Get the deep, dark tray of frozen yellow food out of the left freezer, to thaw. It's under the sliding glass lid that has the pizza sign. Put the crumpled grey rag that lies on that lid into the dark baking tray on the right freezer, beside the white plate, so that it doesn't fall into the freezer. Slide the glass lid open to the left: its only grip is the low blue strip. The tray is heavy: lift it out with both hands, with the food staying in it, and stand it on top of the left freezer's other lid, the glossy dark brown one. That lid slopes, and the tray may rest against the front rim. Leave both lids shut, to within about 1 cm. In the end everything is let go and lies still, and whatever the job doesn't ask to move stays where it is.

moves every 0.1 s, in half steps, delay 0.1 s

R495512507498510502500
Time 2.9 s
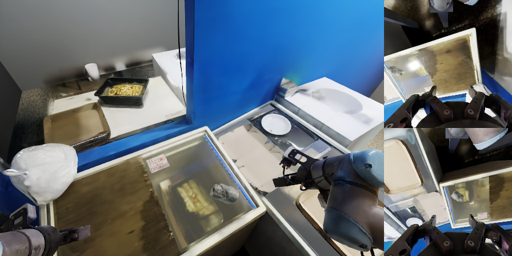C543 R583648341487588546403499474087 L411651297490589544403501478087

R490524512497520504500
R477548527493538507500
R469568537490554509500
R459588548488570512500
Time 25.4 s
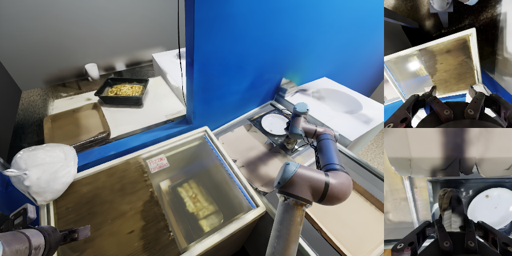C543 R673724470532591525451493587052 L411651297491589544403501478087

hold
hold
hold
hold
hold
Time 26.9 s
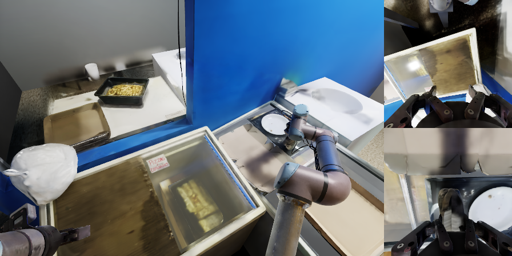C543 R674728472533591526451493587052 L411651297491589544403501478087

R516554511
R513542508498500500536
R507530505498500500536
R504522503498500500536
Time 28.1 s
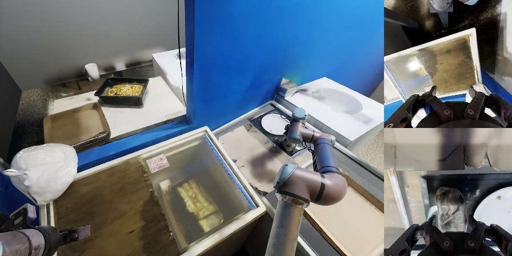C543 R677736474533591525451494587087 L411651297491589544403501478087

hold
hold
R500496500
R500494500
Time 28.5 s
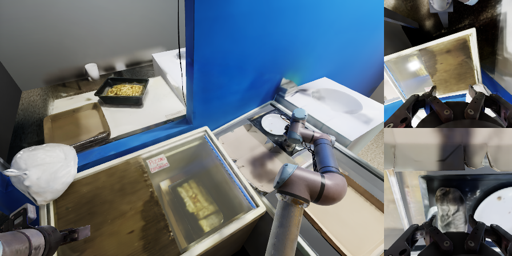C543 R677736474533591525451494587087 L411651297491589544403501478087

R500494500
R500494500
R500496500
hold
hold
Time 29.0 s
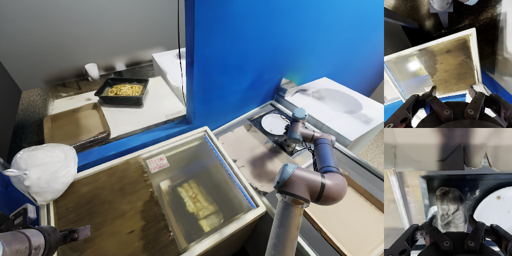C543 R677735474533591525451493587087 L411651297491589544403501478087

hold
R493480493
R486460487
R473426479
R462400471
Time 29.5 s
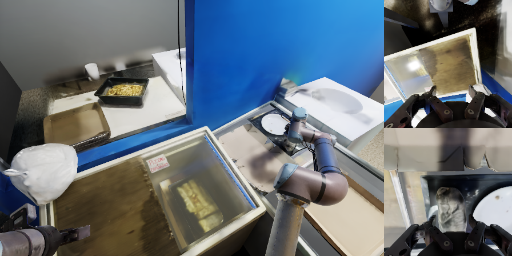C543 R676733473533591525451493587087 L411651297491589544403501478087

R441390464498494500500
R425388455496490497500
R390414445489466492500
R359444435484444487500
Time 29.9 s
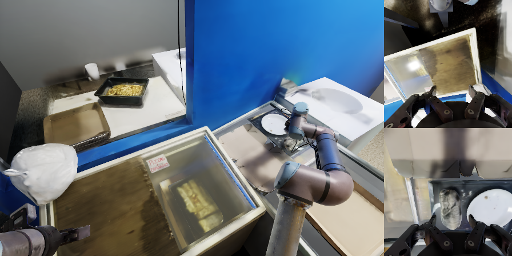C543 R670721469533591525449494586087 L411651297491589544403501478087

R330472428479424482500
R310494423477412480500
R301508419475406478500
R295516416473404477500
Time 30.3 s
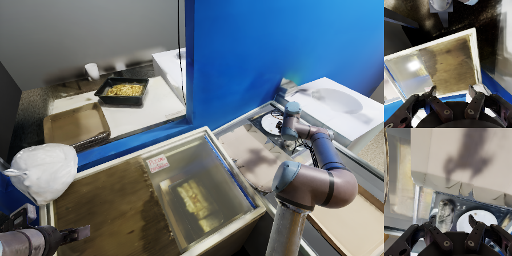C543 R651716461531591527428504569087 L411651297491589544403501478087

R293518416474402475500
R292520414474402475500
R291520416474402475500
R291520416473402477500
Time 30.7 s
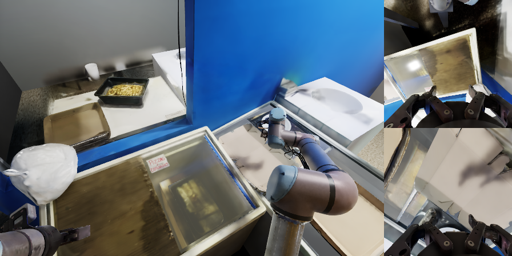C543 R626718451529591529408518533087 L411651297491589544403501478087

R293526416473402477500
R297530417473400477500
R318542422475408478500
R338552430479416480500
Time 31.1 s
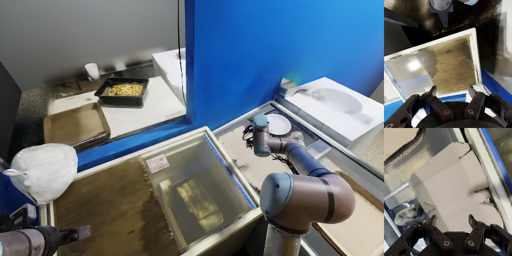C543 R601721441525592530405529491087 L411651297491589544403501478087

R364564438484440485500
R383574446490462490500
R404586453495478495500
R420596458496490497500
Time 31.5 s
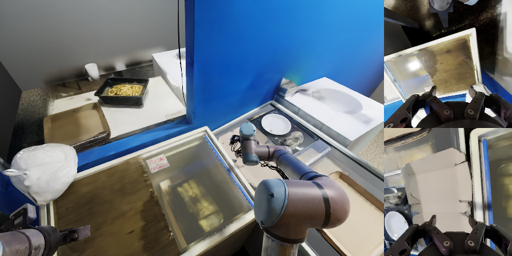C543 R584727433523593530413533464087 L411651297491589544403501478087

R439594465
R452586470
R469564480
R480542486
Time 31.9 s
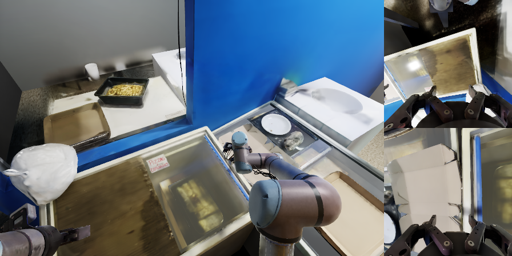C543 R576738429523593530414534461087 L411651297491589544403501478087

R489526492
R494516497
R496510497
R498508500
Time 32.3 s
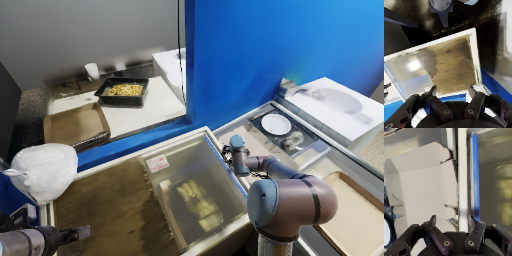C543 R574741427523593530414534461087 L411651297491589544403501478087

R498506500
R500504500
hold
hold
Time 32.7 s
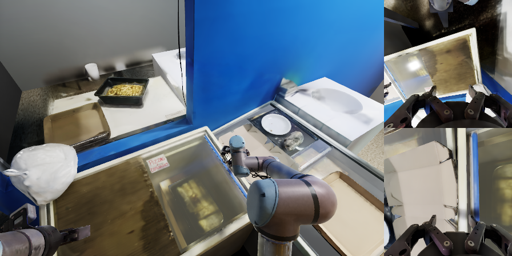C543 R574742427523593529415534460087 L411651297491589544403501478087

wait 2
R502508500
R502518502
R502528502
R502534502
R504534503
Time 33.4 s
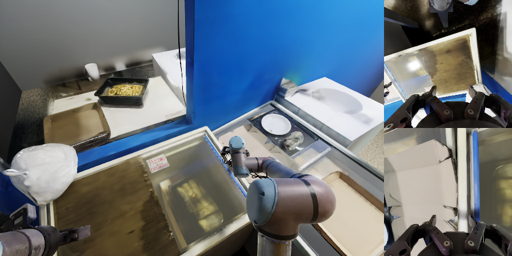C543 R574744428523593530415534460087 L411651297491589544403501478087

R504532501
R504528501
R502524500
R502522500
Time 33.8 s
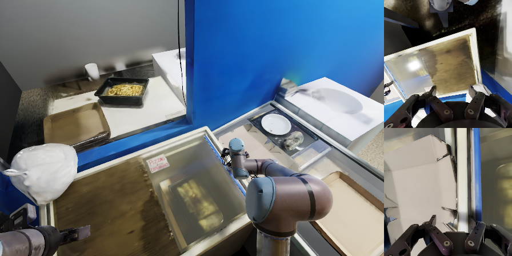C543 R574748428523593530415534460087 L411651297491589544403501478087

R500518500
R500514500
R500508500
R498504500
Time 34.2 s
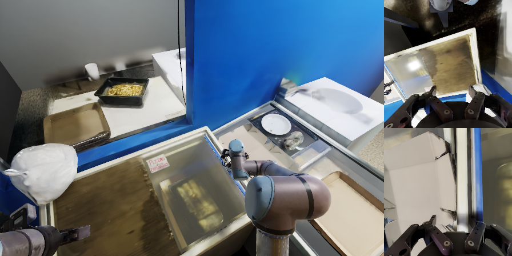C543 R574750428523593530415534460087 L411651297491589544403501478087

R496502497
R494502497
R493502495
R489502494
R487502492
R485502491
R483502491
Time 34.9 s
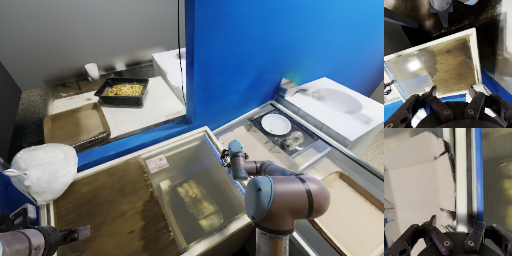C543 R574750428523593530415534461087 L411651297491589544403501478087

R484500489
R482500489
R480500488
R478500486
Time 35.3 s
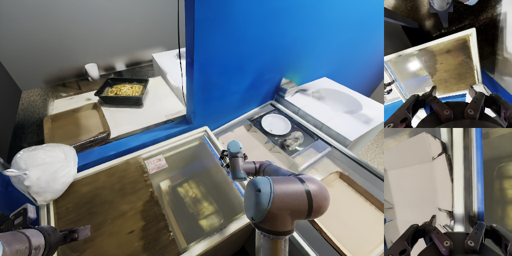C543 R572750427523593530415534461087 L411651297491589544403501478087

R476500486
R476500486
R480500488
R485500491
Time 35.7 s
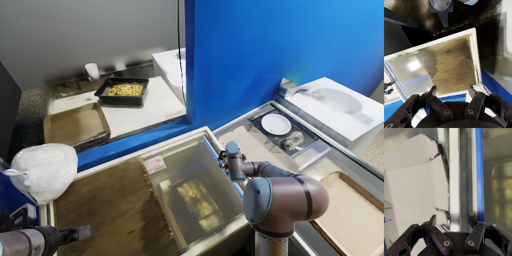C543 R570750425523593530415534461087 L411651297491589544403501478087

R491500494
R493500495
R496500497
R496498497
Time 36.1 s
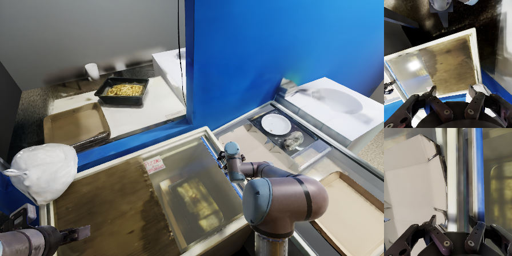C543 R569750425523593530415534461087 L411651297491589544403501478087

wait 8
R508492503505500493500
R519484509509502485500
R522486512511502484500
R526492513511502484500
R519506509506502487500
R511518506503502492500
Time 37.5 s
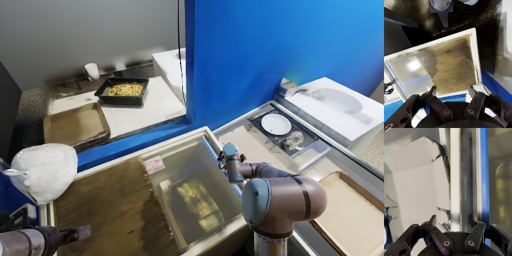C543 R571749426529590533416540463087 L411651297491589544403501478087

R504516503
R500512500
R494506499
R489502496
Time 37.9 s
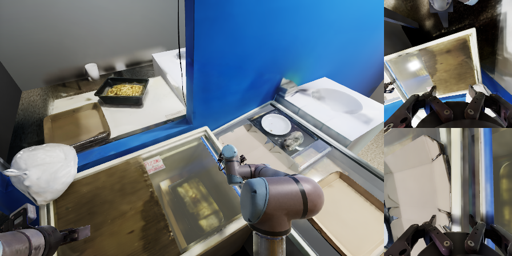C543 R572751426531589533417543463087 L411651297491589544403501478087

R479500490 L503508517498504500460
R470500485 L506516534498508502460
R455500476 L511532567496516501460
R446498471 L515544592494524501490
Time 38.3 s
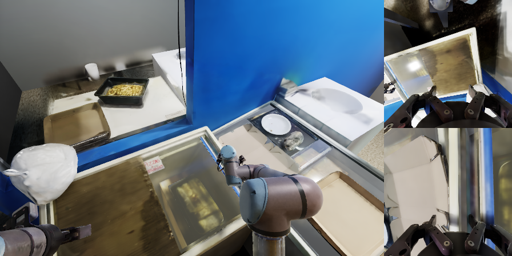C543 R570752425531589533417543464087 L411652299491590543402500479081

R433496464 L517556613491528503460
R424496461 L519562625489532502464
R409498452500498502500 L520566633489534502477
R398498446499498506500 L522568636489534502477
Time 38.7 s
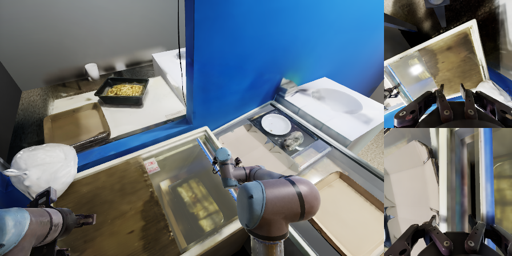C543 R563752421531589533417543464087 L413658311495591541401499490042

R379504437491496517500 L521568638489536502486
R366510430485494528500 L523568640489536502500
R353516424479492539500 L523568640489536502500
R343518421476490545500 L523568640489536502500
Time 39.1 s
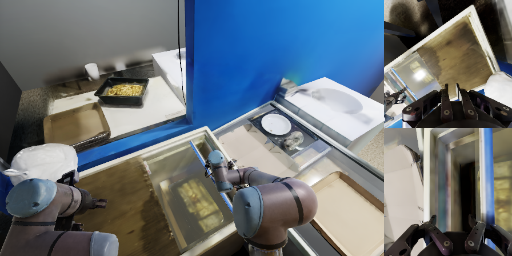C543 R550753414526591531415537461087 L416666327500593537400498505024

R338520418474490548500 L521570639489536502500
R336520415473490550500 L521570639489536502500
R334516415476492545500 L521570639489534502500
R334512413479494539500 L521570639489534502500
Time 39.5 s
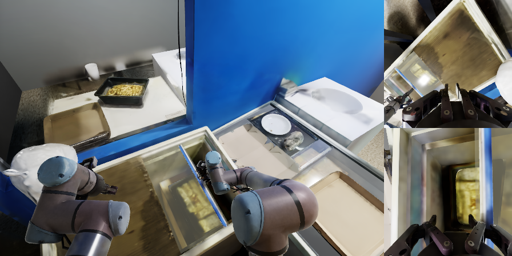C543 R531756405506597522412516455087 L419674344504594533402497520024

R334506413487496526500 L523570640492534501500
R336502413491496517500 L523570640492536501500
R342498416496498510500 L523570640490536500500
R348496417 L521570638489536502500
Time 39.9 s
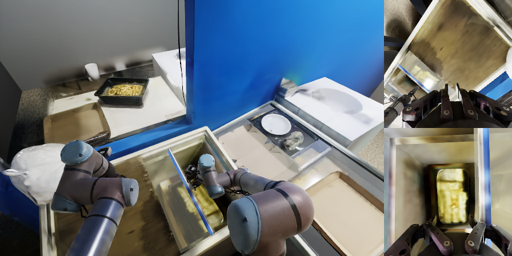C543 R511758394494599515412502453087 L422683361508596528406498534024

R364496428 L521570638489536502500
R379498435 L521570638489536502500
R400498446 L520568631489534502500
R413498453 L521564625489532502500
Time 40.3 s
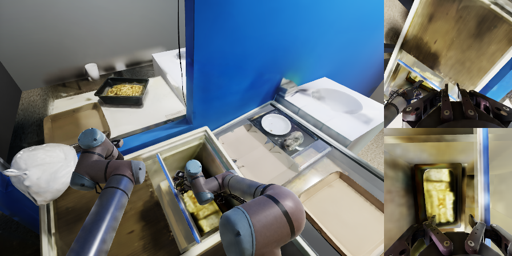C543 R495757385492599515412500453087 L424691378511597522412499548024

R427498461 L517554602491526503500
R441498468 L515542580494520501500
R457498478 L509528552496514501500
R472498485 L507518532498508500500
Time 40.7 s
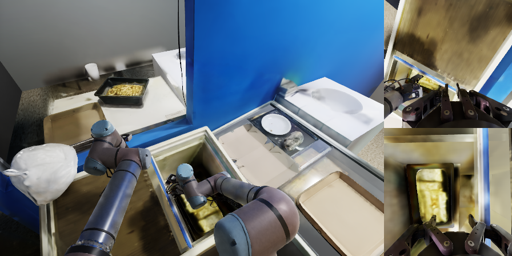C543 R486757381492599515412500453087 L426697391512598518418500557024

R485498493 L503510517
R490498496 L503506509
R494498499 L501504504
R496498499
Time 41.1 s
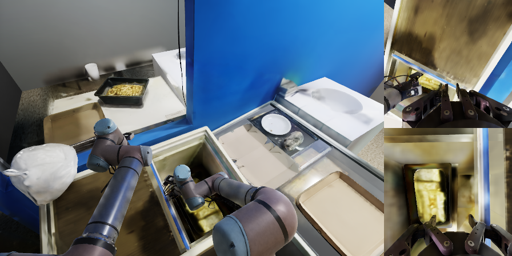C543 R483757379492599515412500453087 L426699393512598517420500559024

hold
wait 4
R519496509 L519506495498490502500
R537492519 L538512492496480501500
R565492533496500497460 L577526487490462500500
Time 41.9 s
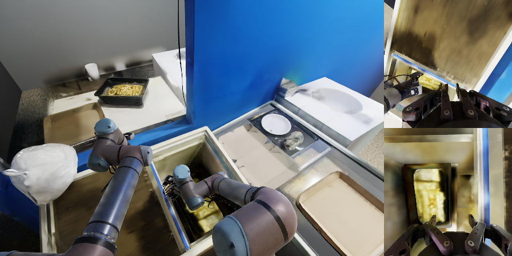C543 R483757379492599515412500452087 L427699394512598516419500559024

R592492546495500495460 L611534482487446502500
R615496554490500490460 L644544478484430501500
R631500563486500487490 L669552472482416501500
R643502567484500485460 L684558470479408503500
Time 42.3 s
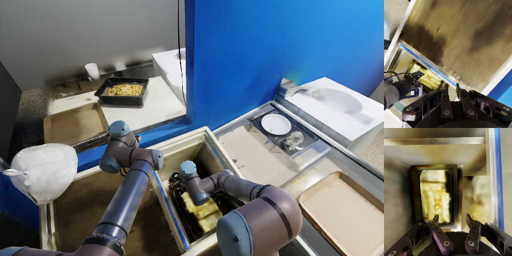C543 R493757384494599512412500452068 L439704392509599513409503541024

R650504570483500483466 L694562468477404502500
R654508571481500483479 L694568466477402502500
R656510571479500482479 L694574466475400502500
R654518573479498482487 L680584468475400502500
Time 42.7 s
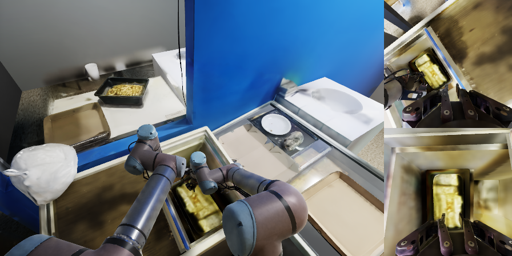C543 R510757392500600505412503452034 L462711388505600507400504502024

R652526575477498482500 L667594472475400502500
R636546572481498483500 L640612473481418503500
R618564569484500485500 L619626478486438502500
R591584562490500490500 L590642483491460503500
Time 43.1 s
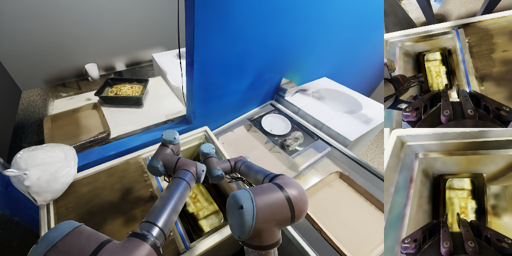C543 R527760401508600496413505451026 L482722385503600498407502463024

R568600556493500493500 L567654485494478501500
R542610550 L544664489496488501500
R527616545 L526670492
R514604535 L513672494
